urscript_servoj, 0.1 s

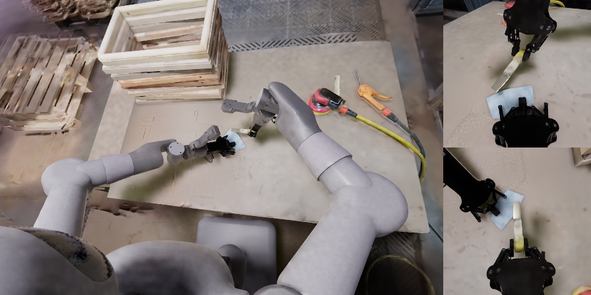R joints 67 34 -78 -68 18 39 59, 521 -129 79, 9 32 -94, 97 -23 2, 21. L joints -66 24 116 -69 -73 -10 -8, 485 -45 19, 37 -77 -53, -90 -44 0, 0. Camera 149 -200 861, 35 22 -91, 8 -98 -20
servoj([1.1645, 0.5985, -1.3681, -1.1919, 0.3106, 0.6754, 1.0293]) # right
rq_move(180) # right
servoj([-1.1509, 0.4241, 2.0262, -1.2112, -1.2740, -0.1708, -0.1474]) # left
rq_move(255) # left

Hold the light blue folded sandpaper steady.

servoj([1.1524, 0.6116, -1.3339, -1.1956, 0.3583, 0.7031, 1.0288]) # right
rq_move(255) # right
servoj([-1.1701, 0.4450, 2.0254, -1.2462, -1.2755, -0.1503, -0.1450]) # left
